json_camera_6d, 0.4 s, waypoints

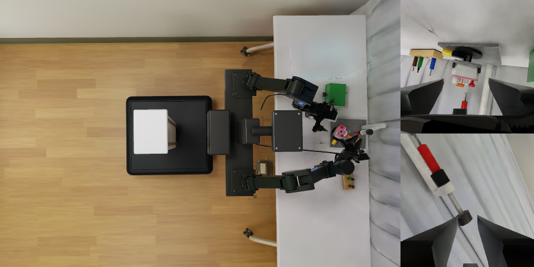R 741 23 1723, 62 -77 17, -63 -62 -48, 29. L 665 -51 1907, 75 46 47, 40 -89 22, 75. Camera 1983, 2 -2 -100
{"right": {"position": [0.741, 0.023, 1.723], "rotation": [-0.471, -0.189, 0.862, -0.627, -0.616, -0.477], "gripper": 0.029}, "left": {"position": [0.665, -0.051, 1.907], "rotation": [-0.521, -0.026, 0.853, 0.403, -0.888, 0.220], "gripper": 0.075}}

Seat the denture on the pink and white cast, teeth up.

{"right": {"position": [0.726, 0.023, 1.749], "rotation": [-0.756, -0.355, 0.550, -0.413, -0.393, -0.821], "gripper": 0.028}, "left": {"position": [0.628, -0.072, 1.910], "rotation": [-0.834, 0.069, 0.547, 0.113, -0.949, 0.293], "gripper": 0.075}}
